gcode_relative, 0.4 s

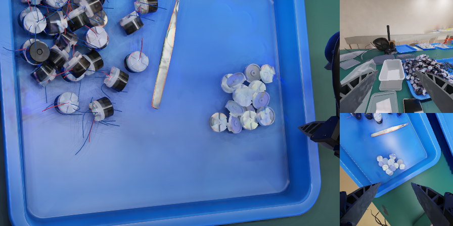R 231 -269 79, 1 0 -100, 87 -50 1, 69. L 360 208 197, 96 -10 -26, -11 -99 -2, 83. Camera 157 207 726, 8 -43 -90, -3 -90 43

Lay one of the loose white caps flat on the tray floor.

T1 G91 G1 X-10.3 Y15.1 Z-29.1 A0.3 B0.5 C-0.6 S26.6
